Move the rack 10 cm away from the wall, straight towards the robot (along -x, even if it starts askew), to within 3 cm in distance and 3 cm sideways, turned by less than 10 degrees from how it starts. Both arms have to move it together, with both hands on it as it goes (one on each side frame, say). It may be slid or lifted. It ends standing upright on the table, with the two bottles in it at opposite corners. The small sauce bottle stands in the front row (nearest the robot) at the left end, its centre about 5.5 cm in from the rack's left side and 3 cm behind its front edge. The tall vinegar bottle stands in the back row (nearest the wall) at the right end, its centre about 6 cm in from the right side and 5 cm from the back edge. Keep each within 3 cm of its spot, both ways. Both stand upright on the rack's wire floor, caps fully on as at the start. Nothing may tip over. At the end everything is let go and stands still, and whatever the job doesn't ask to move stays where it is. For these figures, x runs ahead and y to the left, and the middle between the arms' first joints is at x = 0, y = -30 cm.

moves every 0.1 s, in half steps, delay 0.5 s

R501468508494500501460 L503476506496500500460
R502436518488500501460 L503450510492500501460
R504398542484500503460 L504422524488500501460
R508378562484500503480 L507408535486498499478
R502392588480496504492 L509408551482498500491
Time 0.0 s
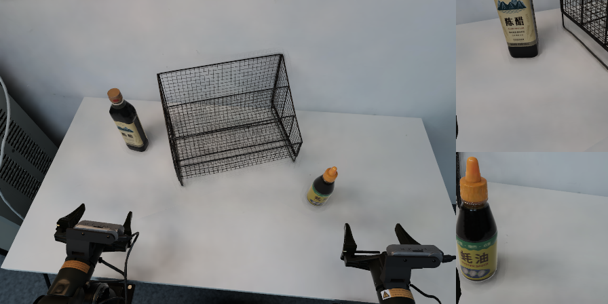C558 R579659300511529595599486493100 L428662311504538592598518488100

R496410605476492504500 L512412563480498500500
R486448606476490504500 L514438567480498498500
R477474599476490504500 L518460565481496494500
R474492591478490504500 L520476562481496492500
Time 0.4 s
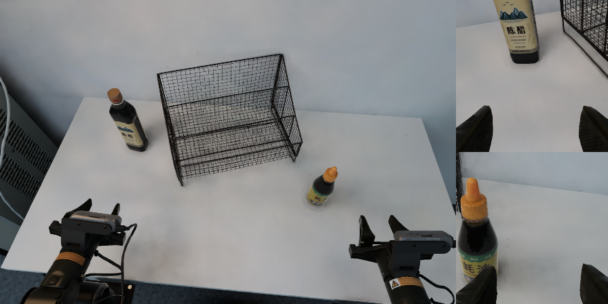C558 R579650303511537592599487494050 L428653313504542591597519487051

R482494562486492501500 L516486543485496493500
R478498562488492499500 L520496544485494493500
R470502569486490501500 L527502550483490492500
R466504584482490502500 L532504561483488490500
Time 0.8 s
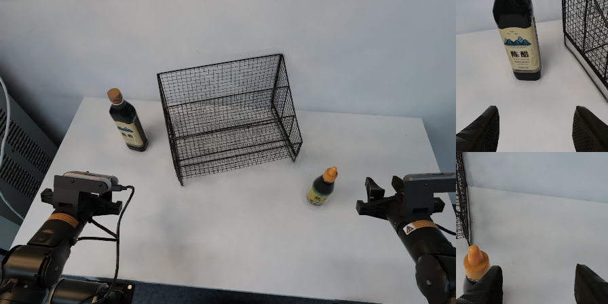C558 R578637319506549587599490499046 L430640323503551586598517487046

R476500563488494501500 L522502546487490493500
R472502561488494501500 L524506542489490493500
R468504567486494501500 L530510543487490495500
R461506580484492500500 L537512551485486493500
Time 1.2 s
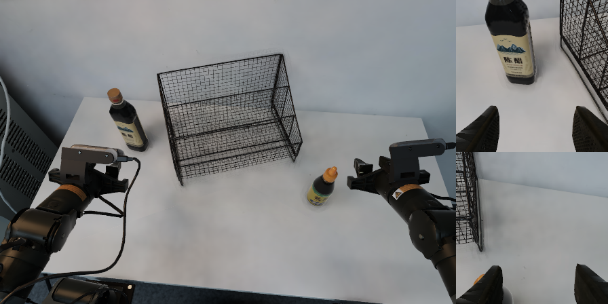C558 R574637330501558581600492505046 L433638331503558581599512488046

R472504561488494499500 L528508538489490495500
R471504559488494499500 L527508536492488497500
R466506565488494499500 L529510535492488497500
R459508578486494499500 L536512543492486497500
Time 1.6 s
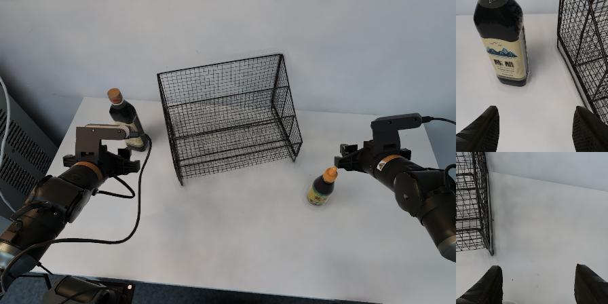C558 R570639340497566575599494509046 L437639339501564577600507493046

R469506555490496499500 L525508530494490497500
R469506555490496499500 L525508528494490499500
R466508561488496499500 L529510531494488499500
R466508563488496499500 L531512533492488499500
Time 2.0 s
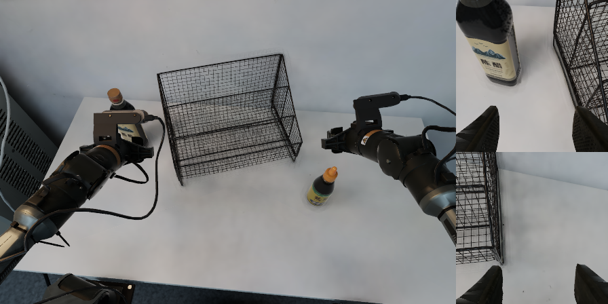C558 R565641350494573568599495513046 L442641346498570572600504498046

R462510564486494497500 L533514533494486499500
R462510562486496497500 L533512531494486499500
R469508551490496499500 L527510526496488498500
R472508543492496499500 L522508522496490500500
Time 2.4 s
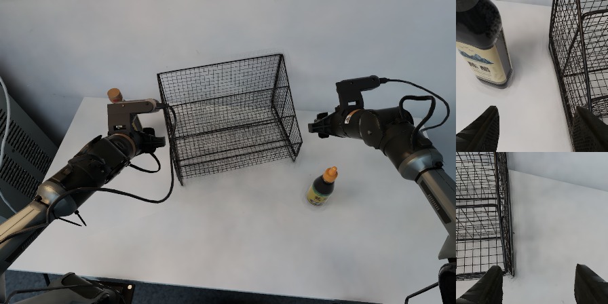C558 R559643360493578563599497516046 L447643351495572569600502504046

R475506538494498499500 L520508520496490500500
R475504536494498501500 L520508518496492500500
R482502526 L515506513498494502500
R486502521 L513504511498494502500
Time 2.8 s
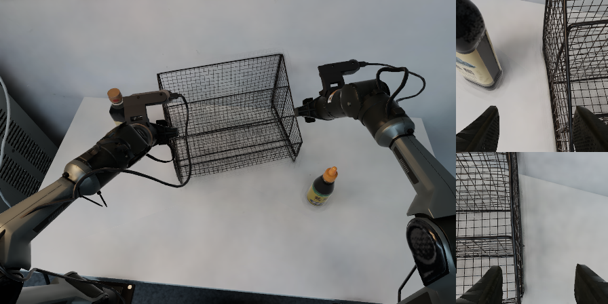C558 R553645370492583556598497519046 L452645356492575566599501511046

R486500519498498500500 L511504511
R484500520 L511504511498494500500
R484500520498498500500 L511504509
R487500515 L509502505
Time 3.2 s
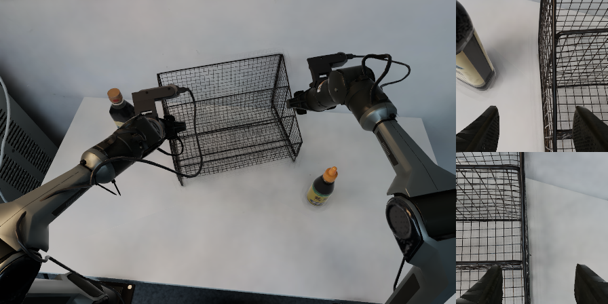C558 R550646376492585552598497520046 L455647359489576564599501516046

R489500513 L509502507498496502500
R487500515498498500500 L511504509
R489500513 L509504507
R491500509 L506502503
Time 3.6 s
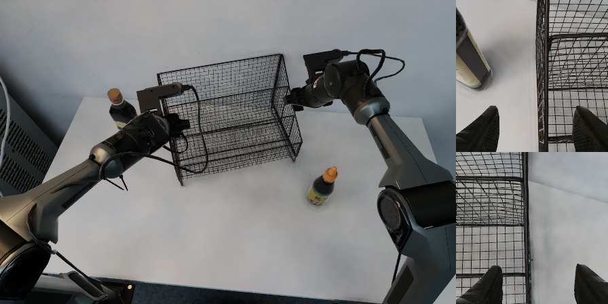C558 R549647379492586551598497520046 L457647361488577563598501518046

R492498505
R492496505
R492496505
R492496505
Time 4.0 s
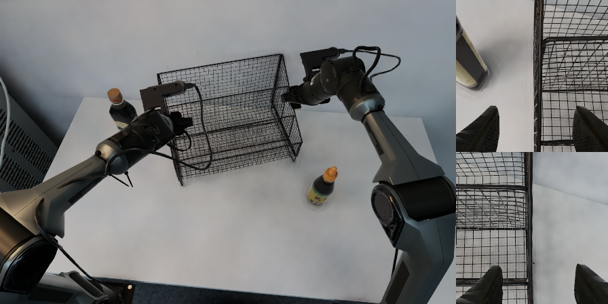C558 R548648381492587549598497521046 L458648362487577562598501520046

R494498505
R496500502
hold
hold
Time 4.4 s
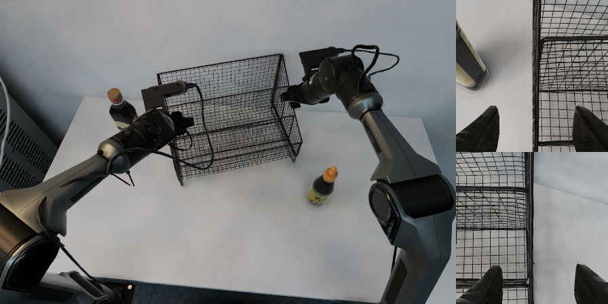C558 R547648381492587549598497521046 L459648362487577562598501520046

hold
hold
R495516509 L499516510
R492532517500500502500 L496532520
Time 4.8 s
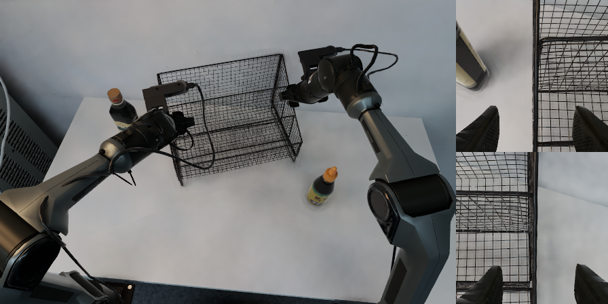C558 R546647382491587549598498521046 L459648362486577562598502520046

R488542525502500502495 L495544531502500498494
R491546531502500502495 L493548533502500498494
R492542527502500502492 L491544531502500498491
R494536525502500502494 L492536527500500498494
R496524520504500502492 L492528521500500498492
R496516518504500500494 L493524515500500498494
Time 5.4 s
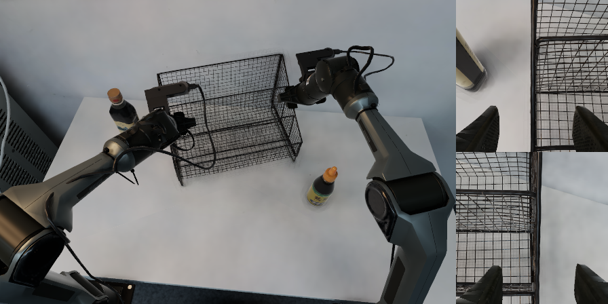C558 R546650383491587548598498522045 L459651364486577562598502520045

R499506512504500500488 L495514511502500498488
R499500508504500500488 L494508505500500500488
R501496506504500502488 L494504503500500500488
R501496506504500502488 L494504501500500500488
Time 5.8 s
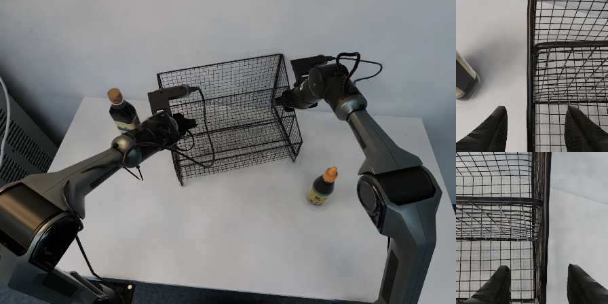C558 R544658386491587548598499522035 L458657368486577562598502520035

R501496506504500500490 L494504501500500500490
R502496504502502500493 L494504501500500500493
R498498502502500500495 L498504500500500498495
R496498502
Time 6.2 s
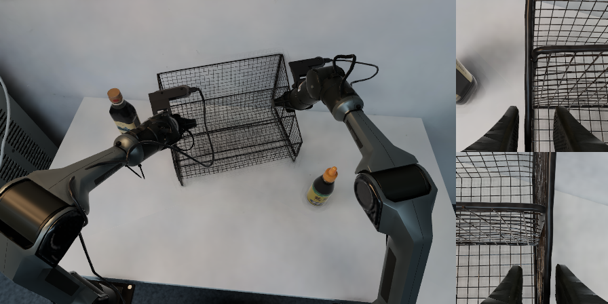C558 R544660387490587548598499522019 L458659370486577563598501520019

R496498502 L504502500
R496498502 L506502499
R496498502 L504502500
R496488498502500500504 L504490498
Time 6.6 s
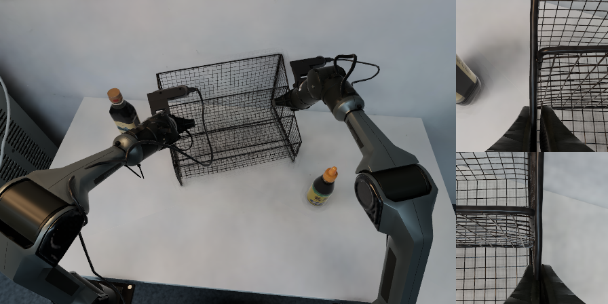C558 R545660388491587549598499521002 L457659370485577562598502521003

R496476496 L501480494
R494472482 L500474480
R495466468 L499468468
R493468446 L497470446
R494470432 L497470430
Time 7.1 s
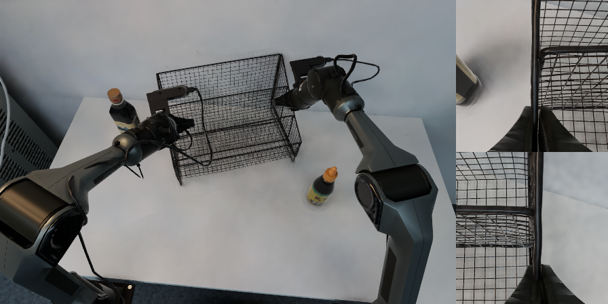C558 R545660388491587549598499521002 L457659370486577563598502520002

R493472424 L497472422504500500504
R493472428 L497474428
R495472450506500501500 L499474448
R494476460506500501500 L500476460506500499500
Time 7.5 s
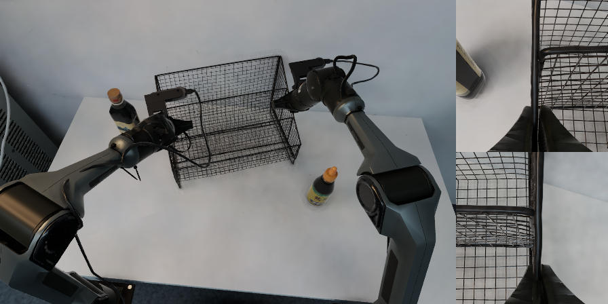C558 R544660384491588547598499522001 L456659367486578561598502521002

R495478466506500503500 L499478466506500499500
R495480468508502503500 L499480468506500499500
R496480478508502501500 L500480476506500499500
R497484486506502501500 L500484484506500499500
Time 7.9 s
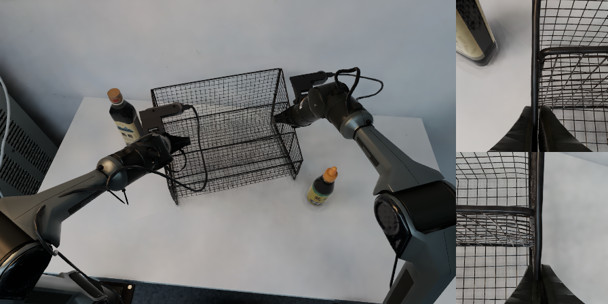C558 R543659371491588546598498522001 L455659354486579560598502521002

R497486490506500501500 L501488488
R497490490506500501500 L503490488
R499490492 L503492490
R499494494 L503496494
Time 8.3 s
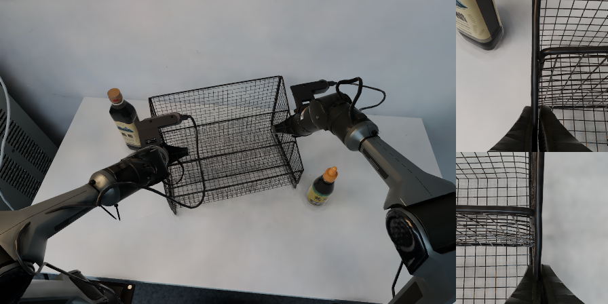C558 R542659365491588546598499522001 L455659348486579560598502520002

R500498498 L504500496
R500500498 L504502496
R500498498502502500530 L504500498502500500528
R500498498502502500529 L506500497502500500528
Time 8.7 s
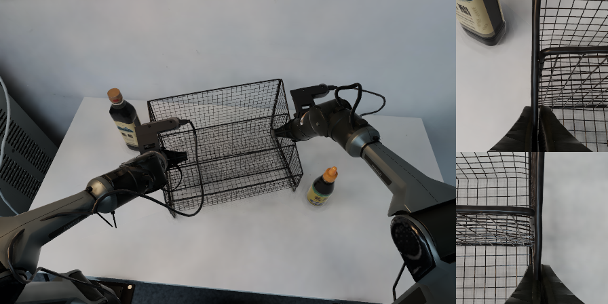C558 R542660363491588547598499522001 L454659345486578561598502520002

R504498498502500500518 L502498498500500500518
R510500497 L498496498
R512500497 L496496500
R512498497 L494496499
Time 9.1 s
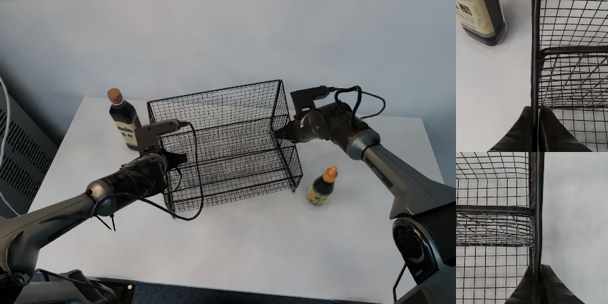C558 R542660362490587548598499522007 L454659345486577562598502520007

R512498497 L494496499
R508500495 L496496500
R508502497 L496496500
R506502497 L498496500
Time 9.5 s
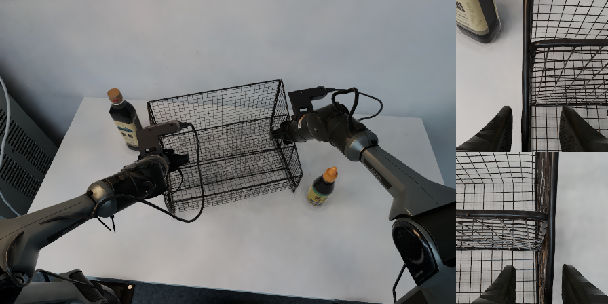C558 R540660363489586550598500522029 L456660345488577562598500520029

R506502497
R504502500
hold
hold
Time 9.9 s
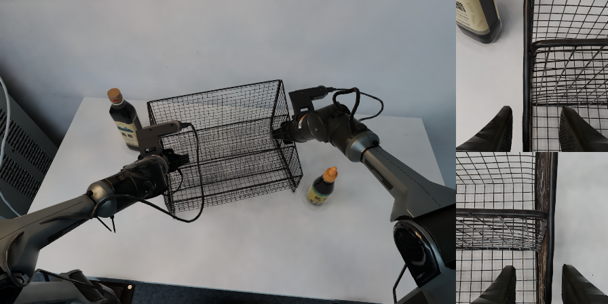C558 R540659362489586550598500522029 L455660345487577562598500520029

hold
hold
R503482490498500500506 L503482488500500500506
R504462480500500500506 L506466475500500500506
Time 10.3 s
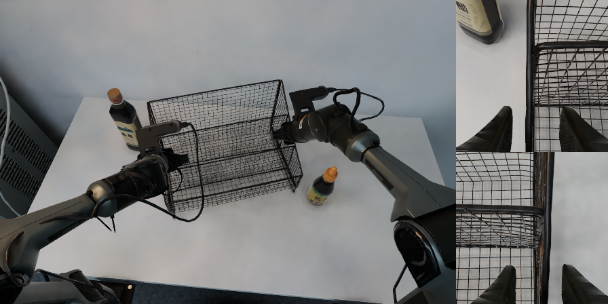C558 R541660362490586549598499522029 L455660345486577562598501520029

R512438461500498502500 L501440466502502500500
R517422450502496504500 L495422464504504498500
R533438441505488506500 L473424488512508497500
R542462434505482508500 L457432512518512496500
R548480433507480507500 L447440531522516496500
R528488457505484506500 L462462526516514497500
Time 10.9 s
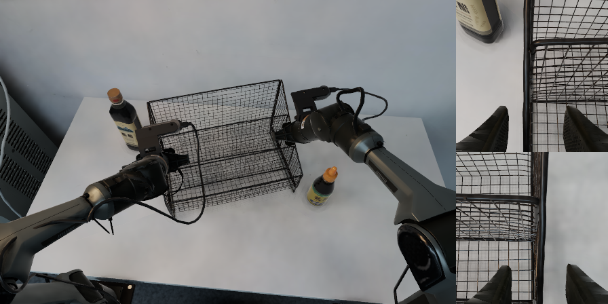C558 R542657360490587549597498522034 L456656342487577562598501520034

R528488459509484507540 L465476531518514498540
R534490455511482507540 L458484540522514498540
R541492448513478507526 L452484547526516498526
R541494446515478509506 L447484553532516499507
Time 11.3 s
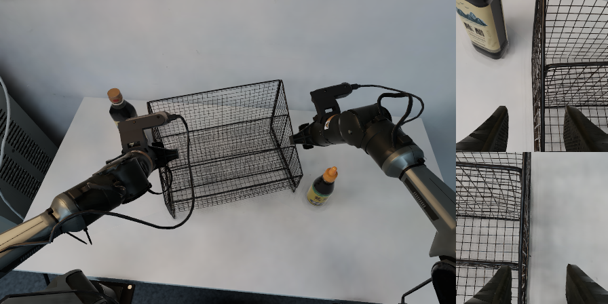C558 R549647350486585550596499529034 L451643341491573568599498516034

R541498444515476509500 L445486559540516500500
R526500457511482507500 L462490546532512501500
R520506460511482507500 L468492543534510503500
R519512462511484507500 L468500545532506503500
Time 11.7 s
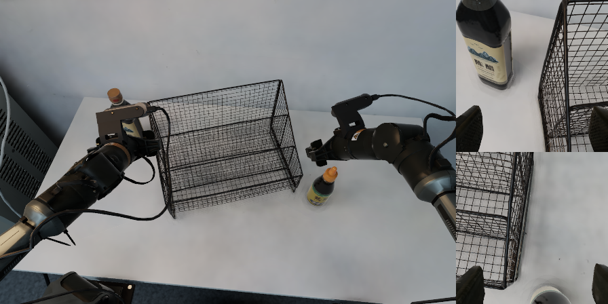C558 R556645341479583551593501538072 L444639347496566575600495509070

R513510471509486505500 L475504536526504502500
R508514475509486505500 L477504532527502506500
R506514481509488507500 L475502530526496504500
R504514484507490507500 L475504528522496504500
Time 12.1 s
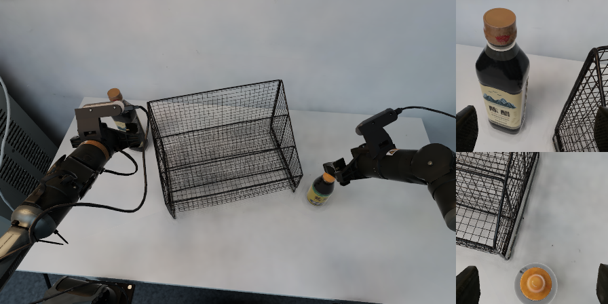C558 R564645333470579554588500548075 L435637355502551586600495501074

R501514490507492507500 L476504524520496504500
R499514494507492505500 L480504522518496502500
R498514496505492506500 L482504518516496502500
R496510498503496506500 L485502513512496501500
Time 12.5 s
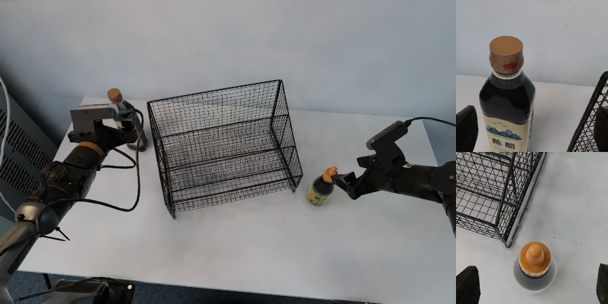C558 R567648328465576555584499555075 L432637361505538592600497496074

R496510498503496508500 L485502511512496501500
R496514500501498508500 L483504514514496501500
R496512500501498506500 L485506511512496501500
R494510503499498506500 L485506509510496501500
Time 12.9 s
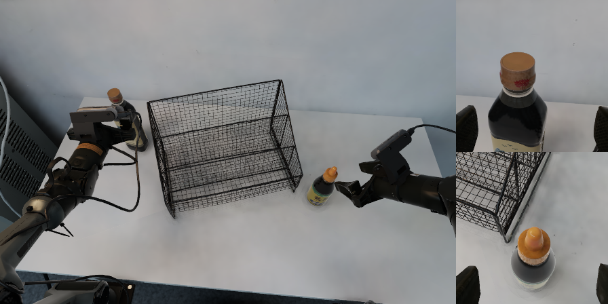C558 R569650326462573557581497558075 L429637364503529596600500497074

R494506503499500506500 L487504507508494501500
R494506503499500506500 L486504505506496499500
R494504503497502506500 L490504503
R496504502497502506500 L494506501
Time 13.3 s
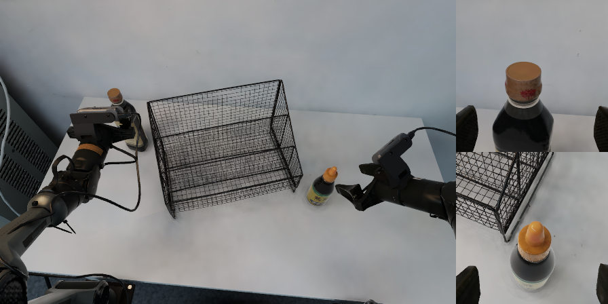C558 R569652325460572557580496560075 L428637367502523597600501498074

R496504502499502506500 L494506501
R496502502 L494506501
L494504501
hold
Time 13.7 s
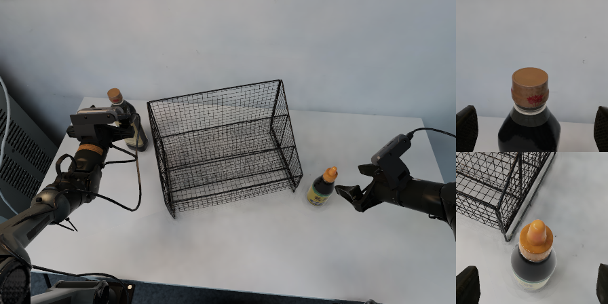C558 R569652325460571557579496561075 L427637368500519598600502499074

hold
hold
hold
L500502522500500502486
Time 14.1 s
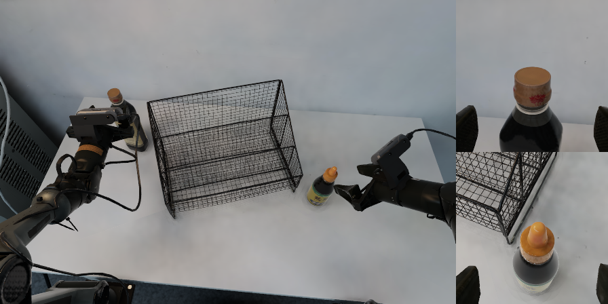C558 R569653326458571557580498560075 L426638368500518598600502500074

L502504546502500502486
L502502564502500502492
L503498570
L502496562
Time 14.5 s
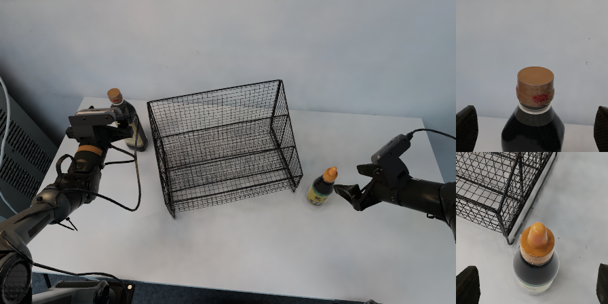C558 R569653326458571557580498560075 L426638368500518598600501500074

L501496554
L500494542
L501494534
L502492520504500500460
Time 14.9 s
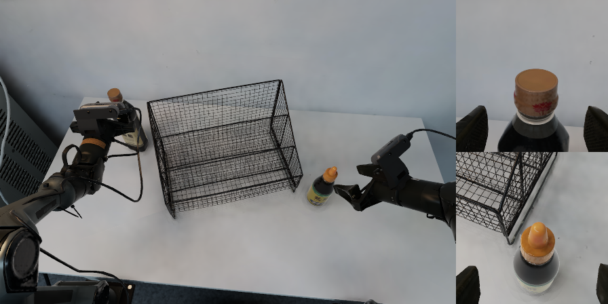C558 R569653326458571557580499560075 L426640375500519598600502500061

L503490510504500502460
L503488506504500502460
L503488506504500502467
L502488504504500500467
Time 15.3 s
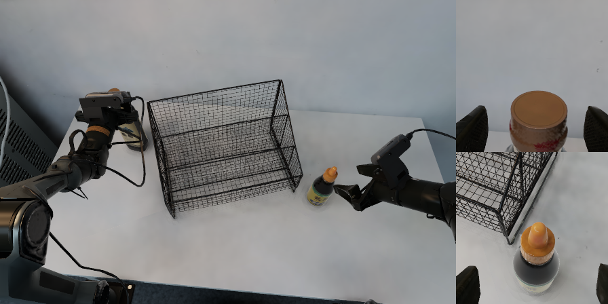C558 R569653326458571557580498560075 L426641383500519598600502500061

L502488504504500500467
L500470504
L500450504
L498426504
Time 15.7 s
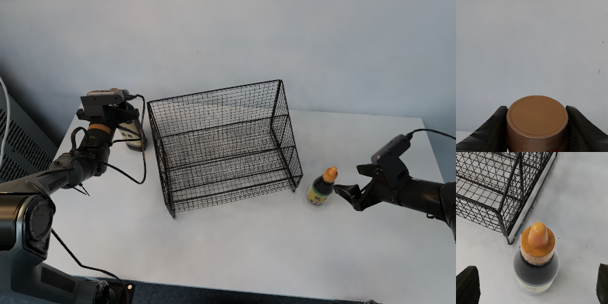C558 R569653326458571557580498560075 L426642384500519598600502500033

L498404504508498501490
L503374532514500501490
L508344562522502502490
L509358551526502502490
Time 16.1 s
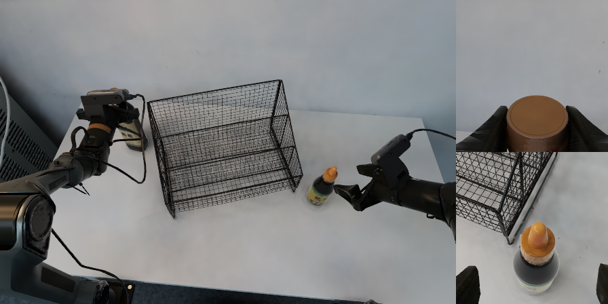C558 R569653326458571557580498560075 L426642385500520598600502500033

L532354545524506500490
L556356541518510500490
L584346534514514499490
L564366518518512498490
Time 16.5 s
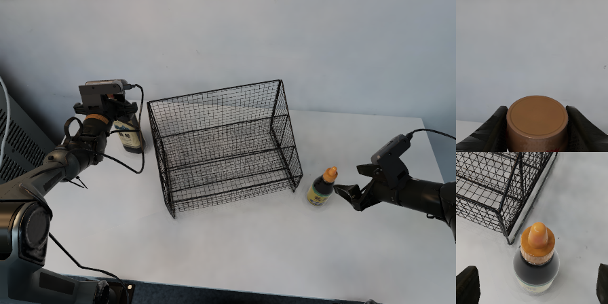C558 R569653326458571557580498560075 L425638387498528596600502502033

L569360510520514496490
L579352505518516496490
L558370501518512498490
L570358497520514498490
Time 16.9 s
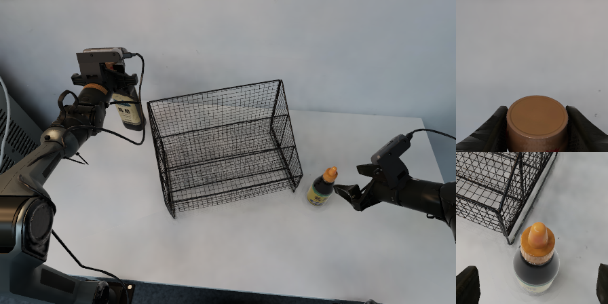C558 R569653326458571557580498560075 L429624396500525597600503499033

L580348497520516498490
L560368494520512498490
L569358489522516498490
L579350487522518498490
